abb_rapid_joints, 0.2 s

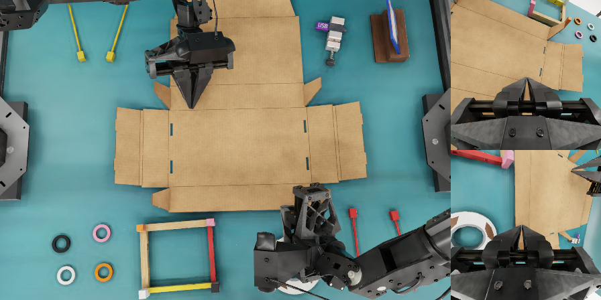R joints 36 17 24 -43 57 58, -125 -100 56, 47 34 -82, 87 1 50, 0. L joints 30 37 -1 -39 85 115, 85 65 38, -73 2 -68, -22 94 26, 0. Camera -166 4 766, 21 0 -98, -2 -100 0
T_ROB_R: MoveAbsJ [36.1,17.2,24.3,-43.3,57.2,57.7], vmax, fine, tool0;
T_ROB_R: g_MoveTo 0.0;
T_ROB_L: MoveAbsJ [29.8,37.0,-1.1,-39.0,85.2,115.3], vmax, fine, tool0;
T_ROB_L: g_MoveTo 0.0;

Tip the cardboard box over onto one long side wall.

T_ROB_L: MoveAbsJ [32.2,38.5,-3.7,-42.7,87.9,122.1], vmax, fine, tool0;
